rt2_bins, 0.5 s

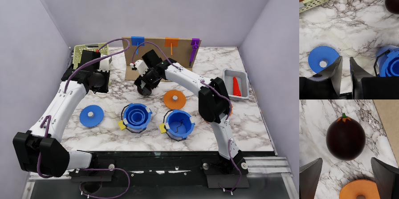R 401 42 79, 26 43 -86, 85 -52 -1, 89. L 324 245 194, 56 -10 -82, -19 -98 -1, 15. Camera -109 44 852, 49 -1 -87, -1 -100 0

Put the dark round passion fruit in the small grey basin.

0 133 138 109 128 129 131 0 128 128 128 128 128 128 215
